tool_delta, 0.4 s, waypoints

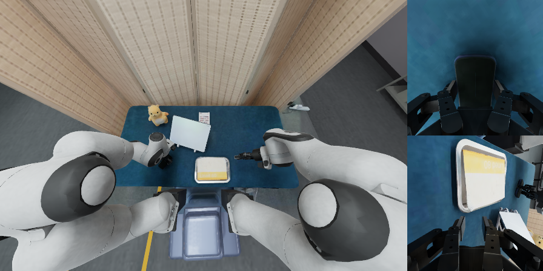R 224 774 153, -75 67 0, -67 -75 1, 28. L -300 865 148, -14 97 -22, 83 0 -56, 55. Camera 884, -1 93 38, 100 1 0

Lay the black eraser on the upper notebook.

R500500500500500500499 L498507455500500500460
